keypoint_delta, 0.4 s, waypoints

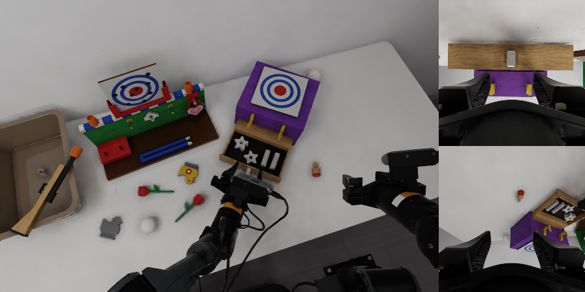R 302 570 165, -3 81 59, -100 2 -9, 64. L 74 707 226, 35 41 84, -92 1 38, 57. Camera 767, 0 92 39, 100 0 0

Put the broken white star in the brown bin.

R500500500495500500504500500 L417478544388483488408485560
